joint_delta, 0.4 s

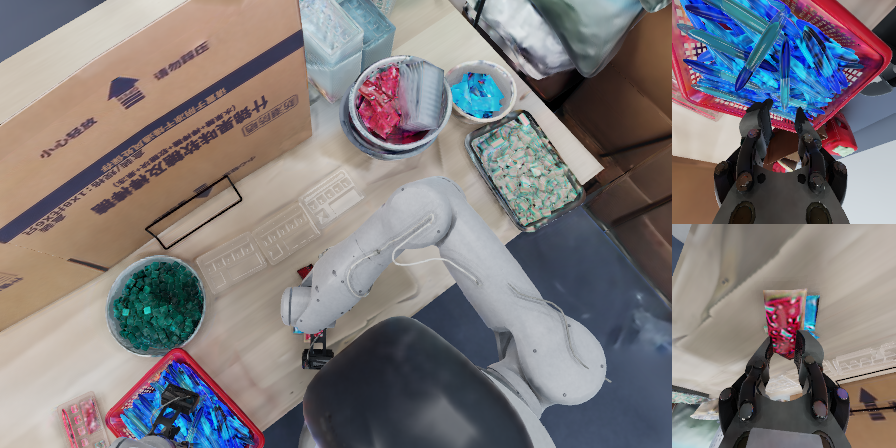R joints 12 -87 -43 -95 -39 -35 37, 300 -8 62, 0 0 -100, 61 80 0, 29. L joints -32 0 55 -124 26 -17 -62, 243 374 140, 0 0 -100, -82 -57 0, 28. Camera 191 10 1306, 20 -15 -97, -59 -80 0

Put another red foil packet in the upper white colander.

R526536498478501492494471 L500500500500500500500501
